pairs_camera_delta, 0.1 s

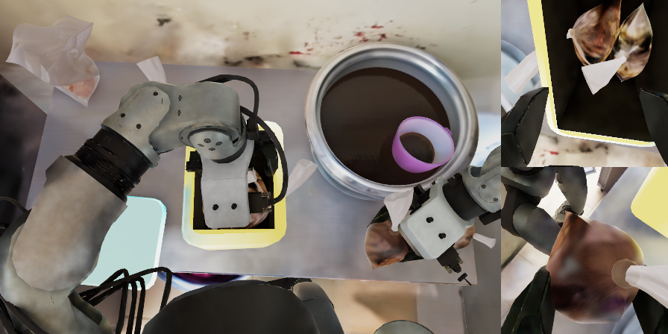R 186 98 511, -55 54 64, -55 -81 21, 47. L -13 6 511, 14 32 94, -99 5 13, 71. Camera 662, 0 -30 -95

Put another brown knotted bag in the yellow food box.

R: position x=-18 y=-6 z=-13 rotation rx=-3.5 ry=-2.1 rz=+1.2 grip=-14 | L: position x=-1 y=+1 z=+3 rotation rx=-0.5 ry=+0.3 rz=-0.1 grip=-1
